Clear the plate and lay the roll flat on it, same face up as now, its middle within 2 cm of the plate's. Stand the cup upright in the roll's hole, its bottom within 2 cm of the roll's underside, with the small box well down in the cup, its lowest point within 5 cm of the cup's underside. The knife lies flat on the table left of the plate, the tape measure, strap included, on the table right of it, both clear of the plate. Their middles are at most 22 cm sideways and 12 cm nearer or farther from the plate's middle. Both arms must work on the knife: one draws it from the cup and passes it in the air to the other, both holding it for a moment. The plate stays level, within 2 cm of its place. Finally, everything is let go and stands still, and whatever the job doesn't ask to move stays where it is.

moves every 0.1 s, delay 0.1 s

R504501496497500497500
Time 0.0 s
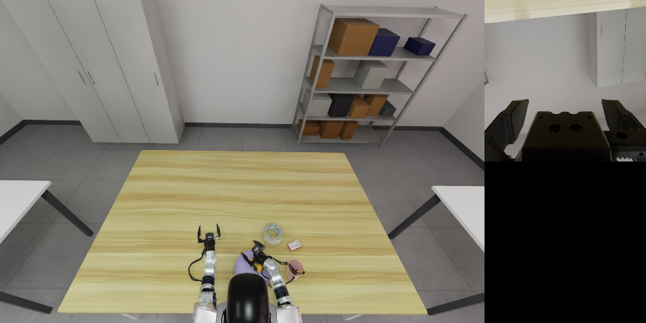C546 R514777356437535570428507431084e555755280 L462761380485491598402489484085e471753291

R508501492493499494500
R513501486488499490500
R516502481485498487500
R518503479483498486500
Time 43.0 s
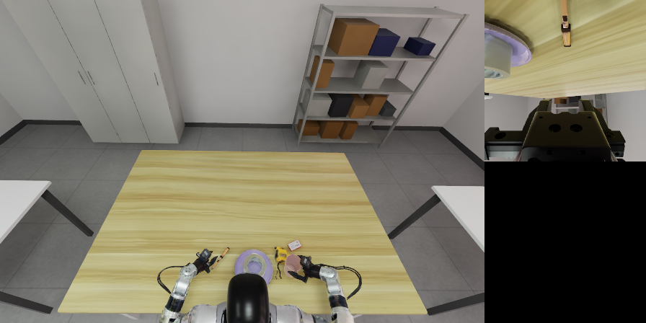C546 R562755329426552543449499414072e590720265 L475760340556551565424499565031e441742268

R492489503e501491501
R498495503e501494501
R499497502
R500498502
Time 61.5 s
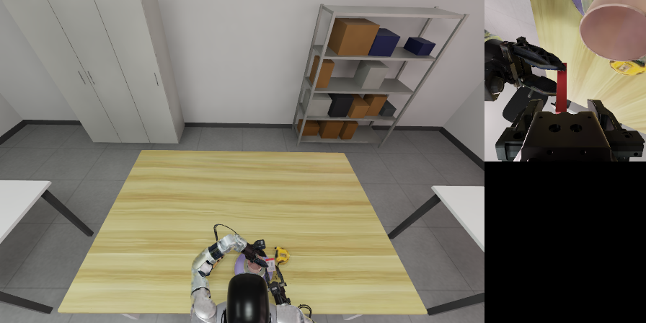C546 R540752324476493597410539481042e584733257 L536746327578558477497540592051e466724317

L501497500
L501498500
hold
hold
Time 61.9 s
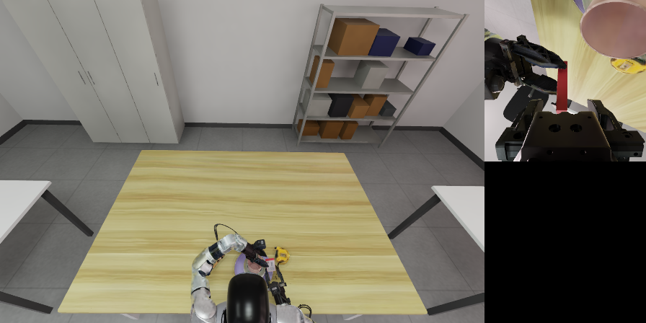C546 R539752324476493597410539481042e584733257 L537745327578558476498540592051e468723317

hold
L503500500500501503500
L506501500501502506500
L507504500501502508500
L506506501501501509500
L505506502501501508500
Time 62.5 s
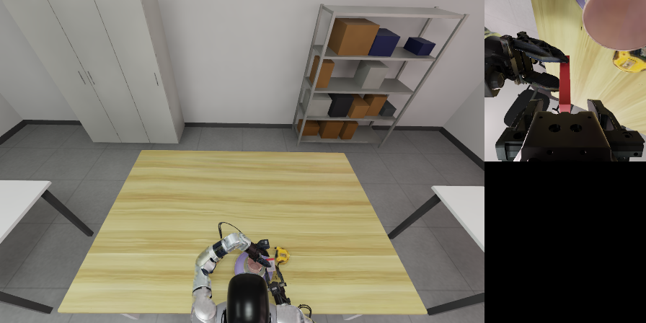C546 R539752324476493597410539481042e584733257 L540744326574562475499538592051e471720318

L503506502501501507500
L503506503501501507500
L504505502502501507500
L501504502501500506460
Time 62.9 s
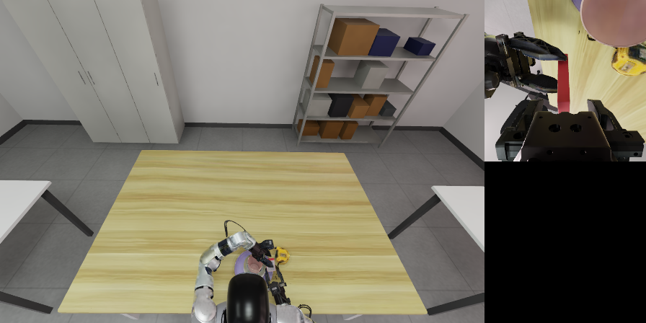C546 R539752324476493597410539481042e584733257 L542745327569568474498537593051e475717319

L499504502500499503460
L498503502500499502464
L498503501500500501483
L498503502501499501492
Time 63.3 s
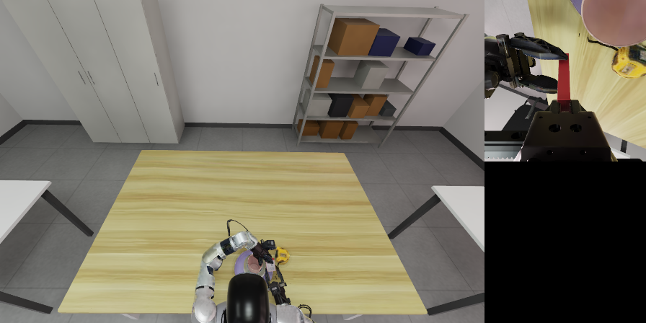C546 R540752324476493597410539481041e584733257 L542745326567570474498537593008e477716319

L498503503501499501492
L498502502501499501492
L498502502
L498502502
L499502502
L499502502
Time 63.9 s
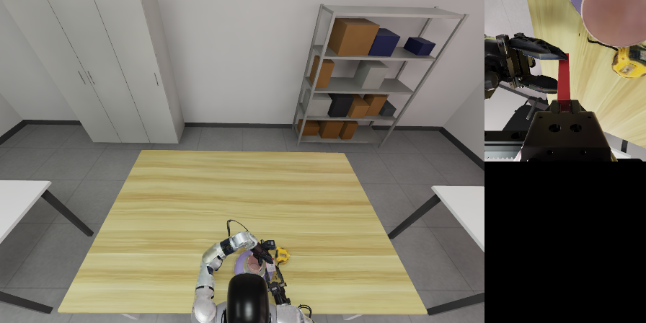C546 R540752324476493597410539481041e584733257 L542746326567570474498537593008e477716319

L499501502
L499501502e498496501
L499501502
L499501502
hold
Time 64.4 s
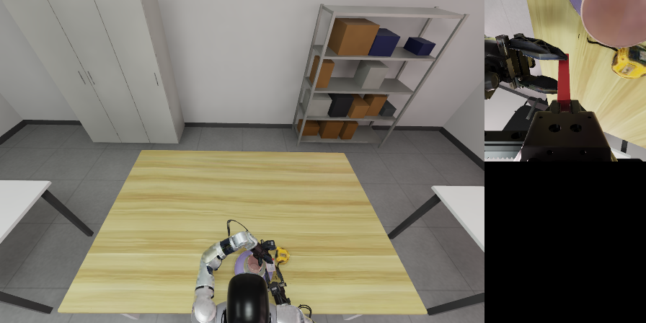C546 R539753324476493597410539481041e584733257 L542746326566570474498537593008e476715320

hold
hold
R500500500501500501525
R500500500500500501525
R500501500500501500521
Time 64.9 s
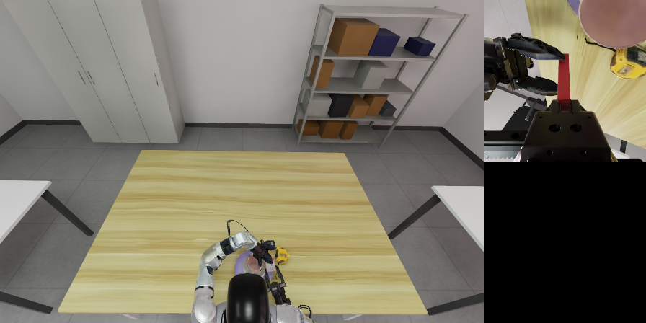C546 R539752323476492597409538481061e584733257 L541747329565573478494534594008e476715320

R501504501 L504495493498503498492
R501502501 L504496494498502498493
L503497496
L502497497
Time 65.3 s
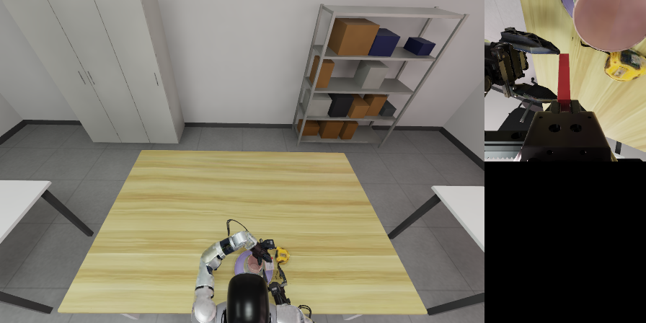C546 R540752324477493597410539481065e584733257 L541747328565572476495535593008e476715320

R503501490 L502498498
R505502480 L501499499
R511501473 L493499502504502500492
R518501473 L486499505508504500492
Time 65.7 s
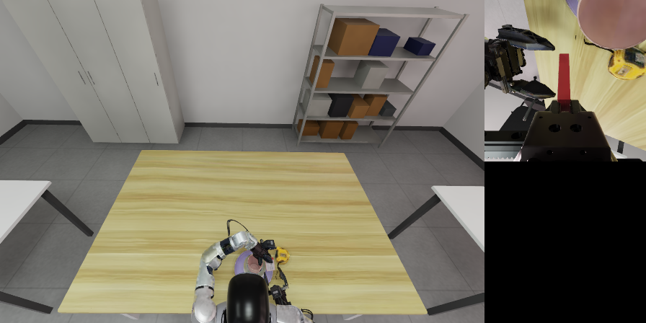C546 R541753319478493597410539482065e584730256 L542746327566571475496536593008e475715320

R526500481501499500519 L476499508514506500492
R531499489501499501519 L470500509518508501492
R531499494501499501510 L466500509520509501492
R530501496 L467500508521510501492
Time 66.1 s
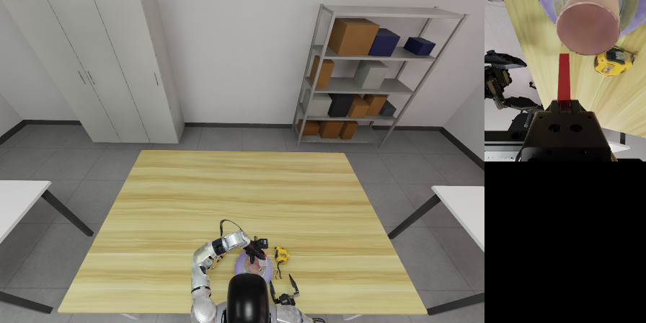C546 R551753313476492597410539480084e587723255 L531745331565575485503517598008e466713319

R520501498 L477507505516508503492
R510501499 L487513503512507505492
R504501499 L497519502507504507492
R503501500 L501522502504501508492
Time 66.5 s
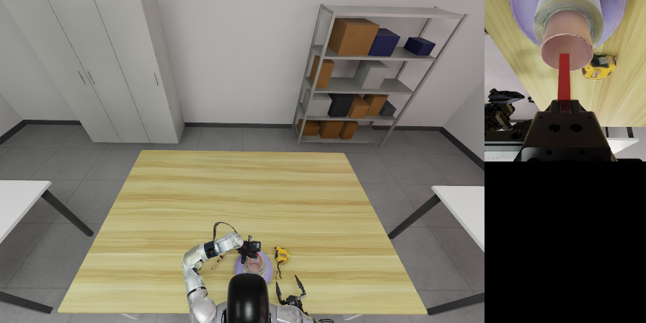C546 R555753312475491596410539480084e588721256 L525747332560579491512502599008e461712317

R503501500 L504525502502499508492
R503502500 L503528504502498508492
R502502500 L501531505502498507492
L500533504501498507492
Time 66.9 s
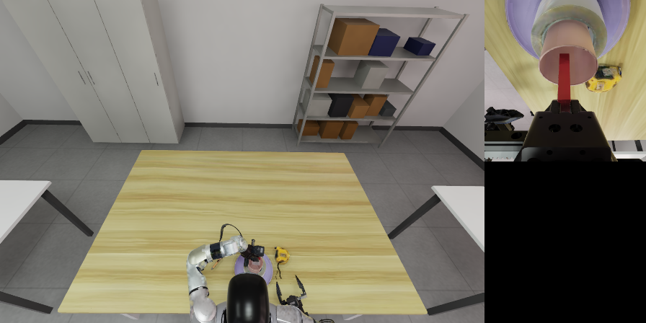C546 R556753312475492596410539480084e588721256 L527755331554583491514501599008e464714318

L499531504502498505492
L499530504502499504492
L499527503502499503492
L499524503
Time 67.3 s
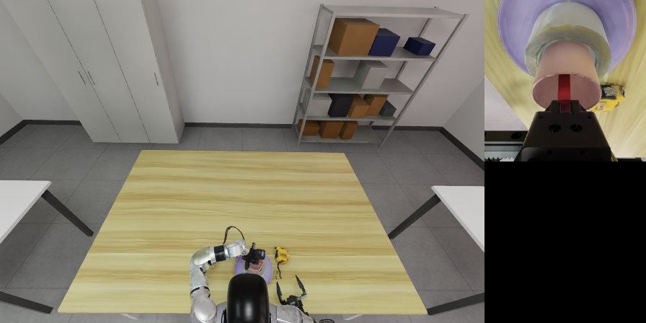C546 R556753312475492597410539480084e588721256 L528766332550586492512502599008e466719318

L498522503
L498521503
L499514503
L498508503
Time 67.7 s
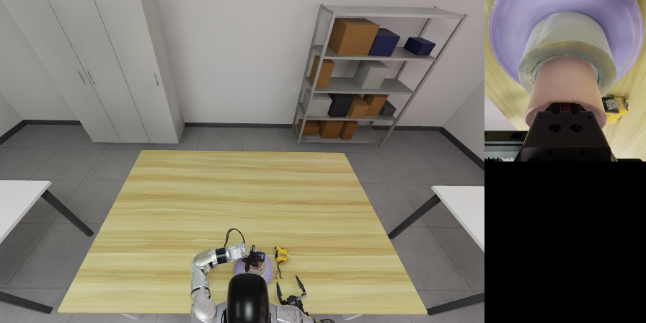C546 R556753312476492597410539481084e588721256 L528773332549587493512502599008e467722317

L499504502501500501514
L499503501501500500514
L498503501500500501510
L498502501
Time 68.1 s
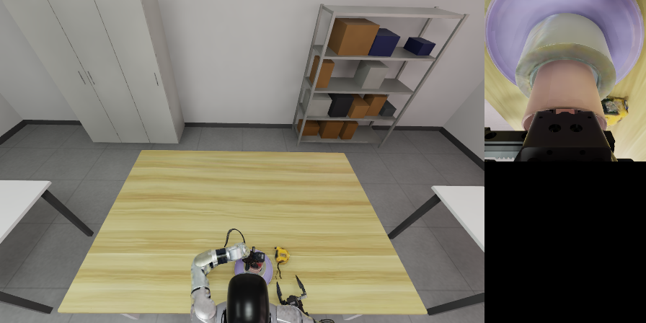C546 R556753312476492597410539481084e588721256 L528773332550587493512501599020e467723317

L498502501
hold
L498490501
L496480501
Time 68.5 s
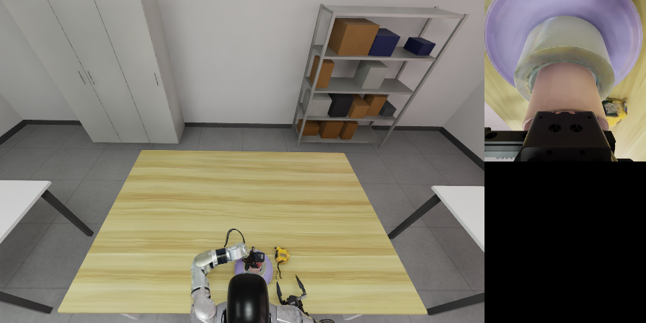C546 R556753312476492597410539481084e588721256 L527773333549587493512501599020e467722317

L491468500500500498500
L488463499499500496500
L490466498499500495500
L485470498498501491500
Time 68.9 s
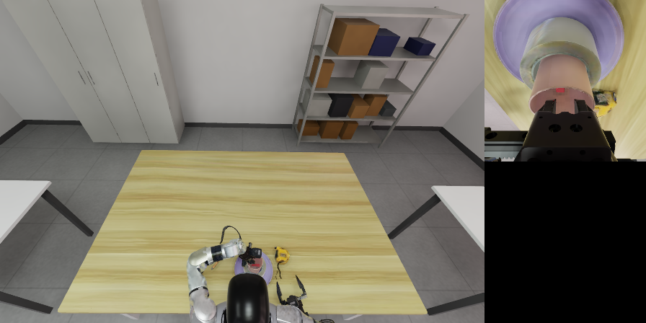C546 R556753312476492597410539481084e588721256 L523763334550587495511499599020e462717317

L477472499498501488500
L477474500498501487500
L483476497498503487500
L485478498499503488500
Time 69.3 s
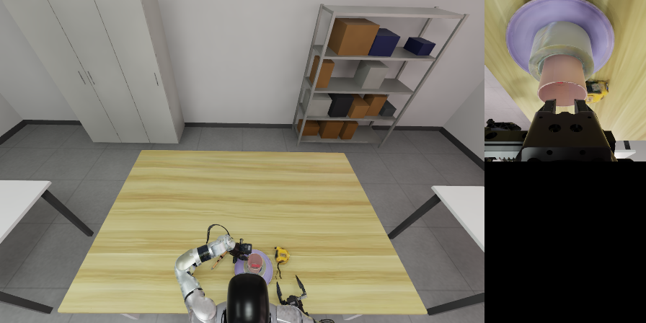C546 R556753312476492597410539481084e588721256 L514754335560579493510501599020e451714312

L486481500499502489500
L489484499499501491500
L491486500499501493500
L495490500500500495500
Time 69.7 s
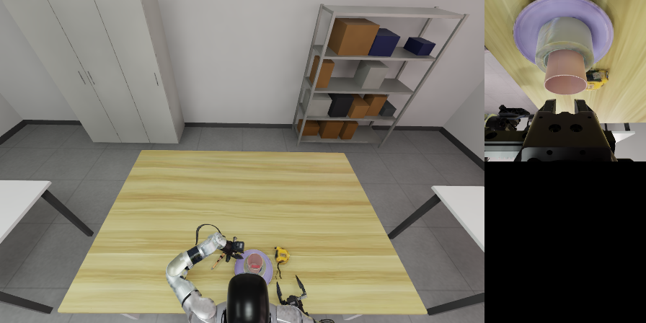C546 R556753312476492597410539481084e588721256 L509750335567574492512500599020e445713308

L496491500500500495540
L495493500499500496540
L494492501499500496540
L494492501499500496529
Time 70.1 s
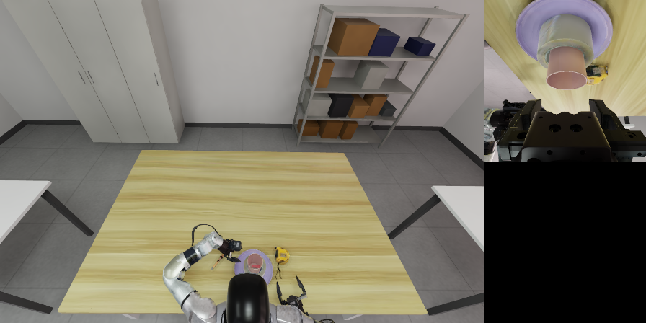C546 R556753312476492597410539481084e588721256 L507748334570571491513500599061e443713306

L494492501499500495517
L495493501499500496505
L497494501500499497500
L499496501
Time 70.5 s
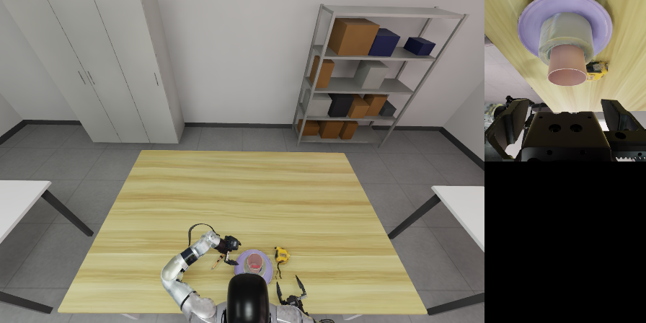C546 R556753312476492597410539481084e588721256 L505746335572569491513500599083e442713305

L500497500
L500498501
L500498501
L500498501
hold
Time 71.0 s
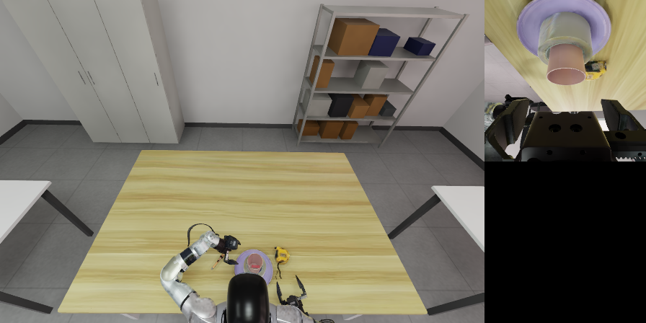C546 R556753312476492597410539481084e588721256 L505745335573568491512500599083e442713304

hold
hold
hold
hold
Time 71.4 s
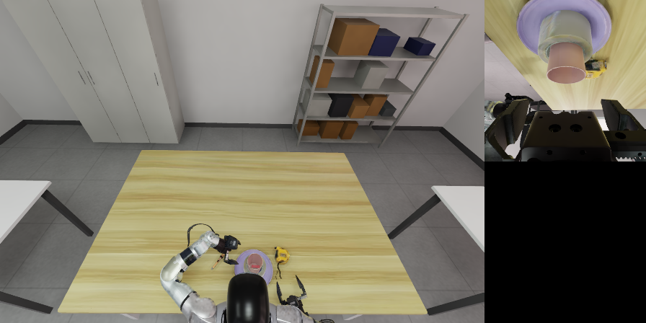C546 R556753312476492597410539481084e588721256 L505745335573568491512500599083e442713304

hold
hold
hold
hold
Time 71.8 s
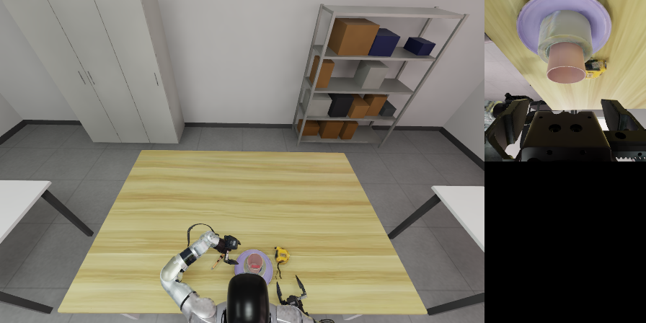C546 R556753312476492597410539481084e588721256 L505745335573568491512500599083e442713304

hold
hold
hold
hold
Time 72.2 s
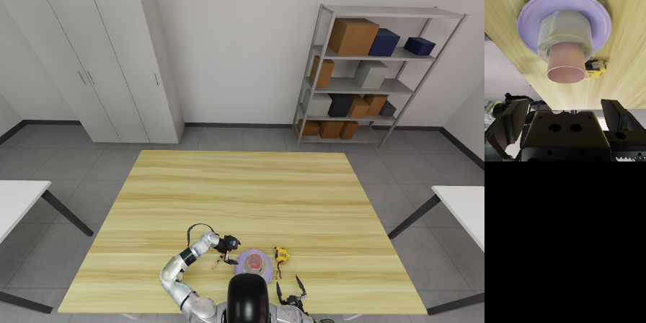C546 R556753312476492597410539481084e588721256 L505745335573568491512500599083e442713304

hold
hold
hold
hold
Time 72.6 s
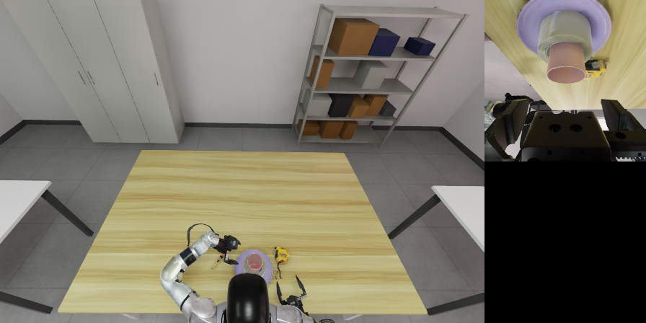C546 R556753312476492597410539481084e588721256 L505745335573568491512500599083e442713304

done
